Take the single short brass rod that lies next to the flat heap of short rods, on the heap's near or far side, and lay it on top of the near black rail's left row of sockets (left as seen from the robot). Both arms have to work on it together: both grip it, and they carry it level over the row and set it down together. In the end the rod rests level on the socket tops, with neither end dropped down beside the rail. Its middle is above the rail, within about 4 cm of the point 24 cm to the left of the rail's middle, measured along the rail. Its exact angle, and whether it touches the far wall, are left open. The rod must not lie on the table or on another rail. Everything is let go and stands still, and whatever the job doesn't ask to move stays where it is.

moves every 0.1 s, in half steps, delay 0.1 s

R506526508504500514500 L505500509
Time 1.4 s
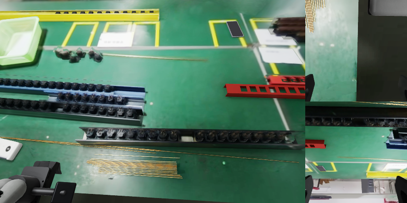C559 R531575244501583556400499503089e568570156 L425624253500600499495499400090e367536204

R510550516508500528500 L514504514
R513578529506510546492 L520504529500500500492
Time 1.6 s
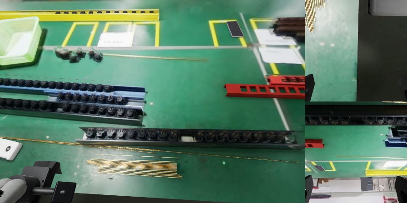C559 R531578245497582558400494503089e567573155 L425625253499600499495499400090e367537205

R509588539505516556492 L528504536500500500492
R503586549500526560484 L529504540500500500484e525508542
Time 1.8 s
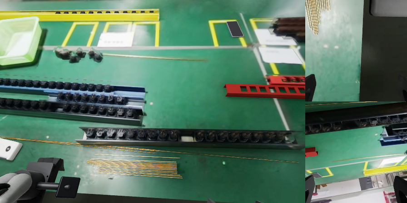C559 R533587248485580559403478506084e564580152 L426625256499600499495499400084e369538207

R495576553493532559489 L531504538498502499489e527504540
R484568557484536554484 L530504535498502499483
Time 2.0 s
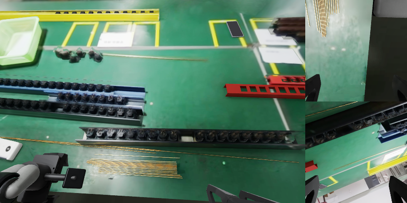C559 R533596254475576560411458516072e561586150 L428625261499600500496500400073e371540211

R483568556478538549491e499520517 L531508531500502497490
R480564556473538542484e507512526 L530510530498502499484
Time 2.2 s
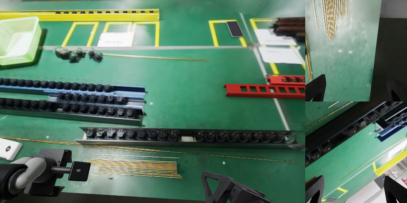C559 R529605260466574557427441533059e561589151 L431626266499600501495501400058e373541215

R478556557471540538490 L529508531498502499491
R476552558468542533484 L529510531498502499484
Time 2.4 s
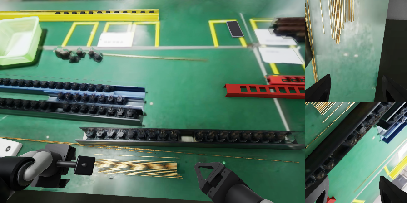C559 R527610265464575556438436546051e561590154 L433627268499600500495500400051e375542217

R468554554460540529491 L529510534501500498490
R465548552457540521484 L527514533500500500484
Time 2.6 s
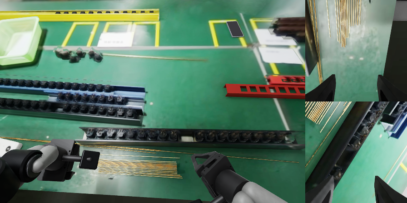C559 R525616270463577552455436563041e564588159 L435627272499600501495501400041e377544220

R464540550457540514490 L530516530498502499490
R465534546455540504483 L530516533498502499484
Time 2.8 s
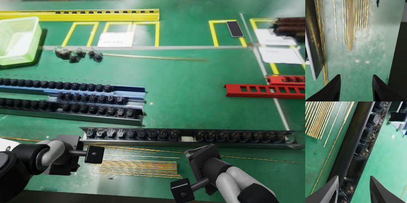C559 R520623275463582544470445578030e567584167 L437628275499600502495502400030e379545222

R469528544454540496490 L530516533498502499490
R476518545457540483490 L531518531498502499490
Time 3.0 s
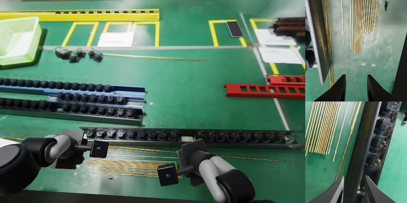C559 R516630278470591529485466593016e568581180 L439630280499600502495502400016e382548226

R466510542460536480500 L531520531
R467508530466526475500 L528522526
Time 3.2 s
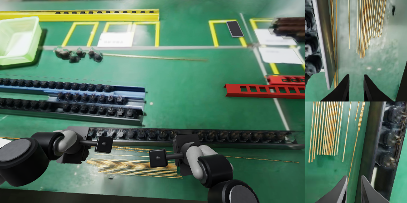C559 R513633280480597517496482598012e563582191 L442632284499600502495502400012e385550228

R474512522470522470500e455468605 L525526520
R481520513478514477500e465460583 L520532511
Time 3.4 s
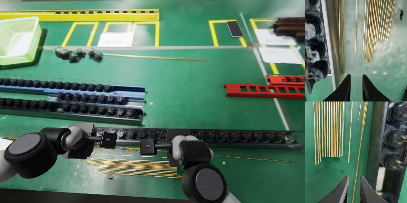C559 R510636281492599506502494600012e559580201 L443634286499600502495502400012e387552229

R491520514487508481500 L515536507
R501524511496506489500 L510540500
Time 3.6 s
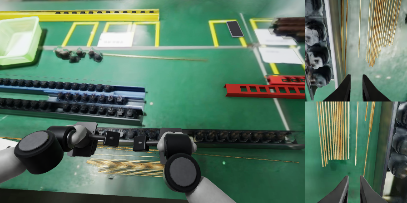C559 R509637282497600502504498600012e556578206 L444636287499600502495502400012e389553230

R497534500 L508540499
R500526497e498492506 L507524498
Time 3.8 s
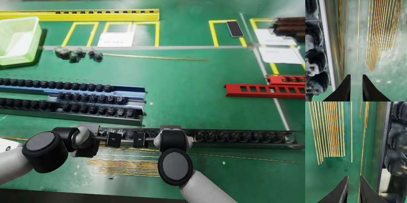C559 R509639284500600501505499600012e555577209 L444640287499600501495501400012e389556231

R503518497e502488504 L508510499
R503504500 L507502501
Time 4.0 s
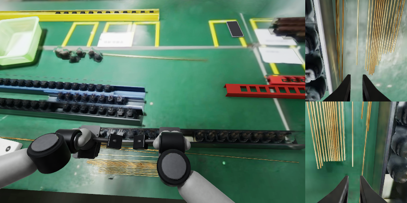C559 R508642282500600500505500600012e554578209 L444642286499600500495500400012e390557231

R509496508 L506500502
R507500504 L505500504
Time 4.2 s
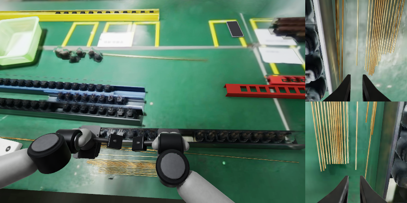C559 R508642282499600499505501600012e554577209 L445642286499600500495500400012e390557231

R507500504 L506500502
R506500502 L503500503
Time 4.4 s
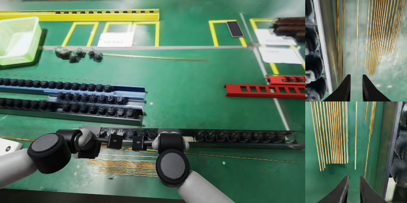C559 R508642282499600500505500600012e554577209 L445642286499600500494500400012e390557231

R504502501
hold
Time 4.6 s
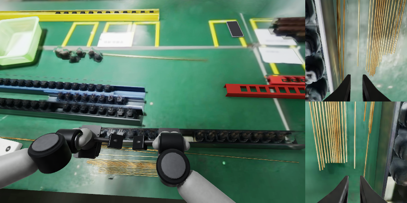C559 R508642282500600500505500600012e554577209 L445642287499600501494501400012e390557231

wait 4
R500530497 L500530497
R499558494 L499560494
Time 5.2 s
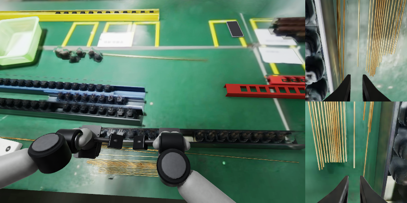C559 R509643283500600501506499600012e554577209 L445643287499600501494501400012e390558231

R496588489 L501588486
R485598490497500503500 L504596485496502499500
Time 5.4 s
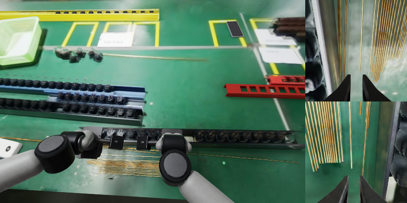C559 R511649283501600501507499600012e553580209 L444649287499600502495502400012e391562231

R485578493 L505578488
R485554496 L506554492
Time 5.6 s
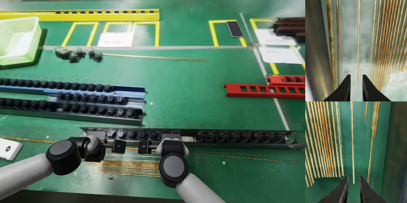C559 R511661281501600500508500600012e551585208 L444661285499600500494500400012e393568230

R489524501 L506522499
R489506504 L507504504
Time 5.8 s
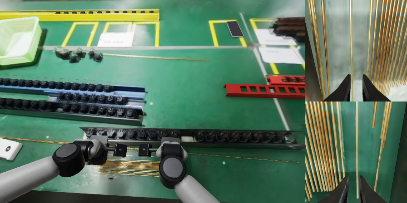C559 R510663282501600500508500600012e549587207 L445664285499600499494499400012e394570230

R490498502 L503498503
R490500500 L503498503
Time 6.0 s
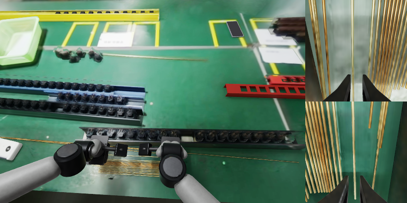C559 R510663282501600500508500600012e549587207 L445664285499600499494499400012e394570230

R490500500 L500496503
R490500500 L500496503
R492500501
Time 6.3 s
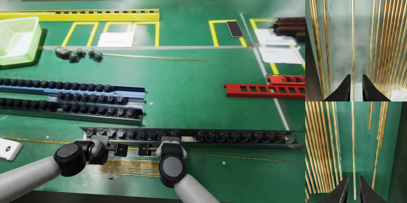C559 R510663282500600500508500600012e549587208 L445664285499600500494499400012e394570230

R496502499
hold
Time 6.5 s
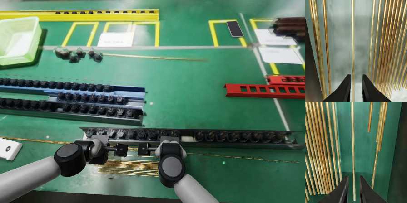C559 R509663282500600500507500600012e549587208 L445664285499600500494499400012e394570230

hold
hold
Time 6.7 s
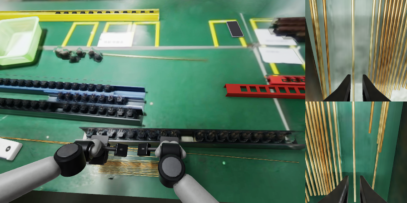C559 R509663282500600500507500600012e549587208 L445664285499600500494500400012e395570230

hold
R500506500 L500508503
R500512500 L501514506
R498514499 L502512504
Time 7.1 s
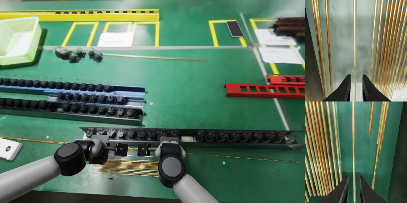C559 R509664282500600500507500600012e549587208 L445664286499600500494500400012e395570230

R500510500 L501508498
R500508503 L502510494
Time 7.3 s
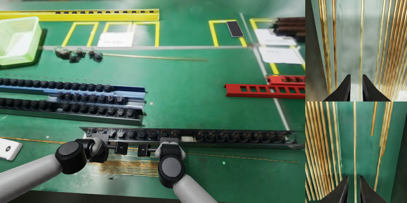C559 R509665282500600500507500600012e548588207 L445664287499600500494500400012e395571231

R500510503 L501514496
R500512500 L500516497500500500495
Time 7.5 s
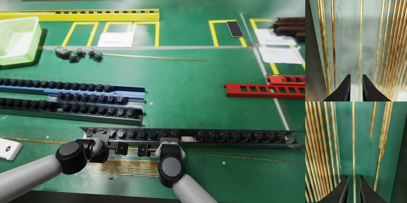C559 R509666282500600500507500600012e548588208 L445665287499600500494500400012e396571231

R500510500 L501514496500500500495
R500508500500500500488 L501510496500500500491
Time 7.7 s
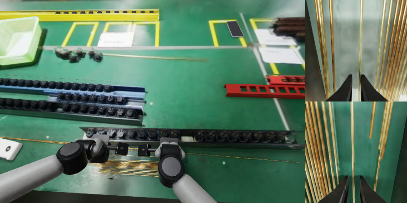C559 R509666282500600500507500600012e548589208 L445666287499600500494500400007e396571231

R500508497500500500488 L500508497500500500494
R501508493 L500508497
